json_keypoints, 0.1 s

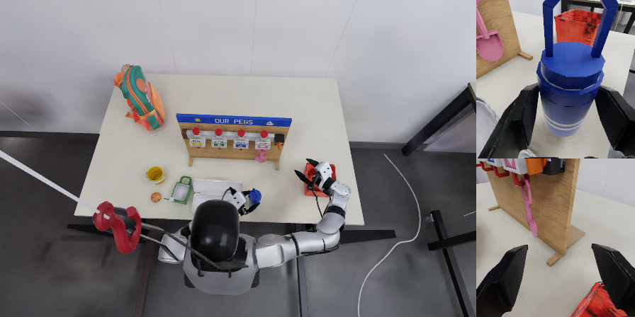R 339 -286 160, 68 70 -21, 72 -69 2, 62. L 223 -101 90, 53 -81 -26, -84 -55 1, 50. Camera -107 -45 1069, 46 1 -89, 4 -100 1
{"right": {"points": [256.9, -369.9, 184.8, 308.9, -257.1, 158.9, 368.2, -314.3, 160.3]}, "left": {"points": [159.7, -3.9, 121.7, 194.1, -119.9, 90.6, 252.3, -81.6, 90.2]}}

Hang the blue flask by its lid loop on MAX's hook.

{"right": {"points": [256.9, -369.9, 184.7, 308.7, -256.8, 158.9, 368.6, -314.5, 160.4]}, "left": {"points": [159.5, -3.6, 122.0, 211.6, -108.1, 90.9, 234.6, -92.9, 90.7]}}
